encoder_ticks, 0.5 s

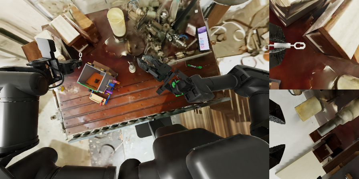R joints -48 -45 78 -134 97 15 49, 450 65 236, 80 57 -20, -38 73 56, 48. L joints -105 71 -103 -84 79 56 -15, 558 444 133, 46 -16 -87, -37 -93 -2, 11. Camera 288 136 700, 1 1 -100, -25 -97 -1
1502,1542,2939,522,3157,2217,2608,48,853,2855,871,1092,2945,2684,1876,11

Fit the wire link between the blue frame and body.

1577,1585,2790,458,2933,2390,2711,50,871,2894,955,896,2731,2535,1689,0
